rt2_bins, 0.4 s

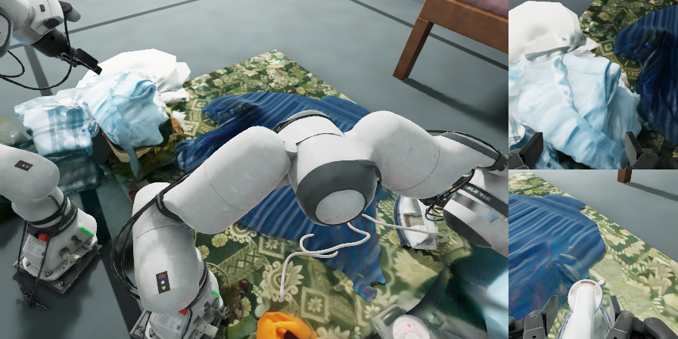R 530 -782 161, 74 29 -60, 35 -94 -2, 60. L 355 284 410, 49 1 -87, -1 -100 -2, 89. Camera -140 -482 881, 57 26 -78, 41 -91 0

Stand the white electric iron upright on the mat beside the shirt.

0 126 128 132 109 180 127 83 128 128 128 128 128 128 0
